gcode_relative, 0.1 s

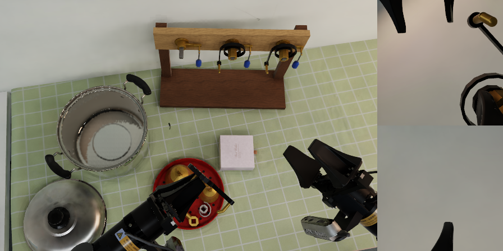R 223 -132 418, 71 66 27, -20 -18 96, 74. L 211 45 358, 47 -87 10, 48 15 -87, 20. Camera 95 74 987, 33 -5 -94, -15 -99 0

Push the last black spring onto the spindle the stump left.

T1 G91 G1 X2.7 Y-12.6 Z4.6 A1.4 B0.7 C-3.1 S74.3
T2 G91 G1 X3.5 Y0.3 Z1.2 A-2.2 B2.7 C0.0 S0.0
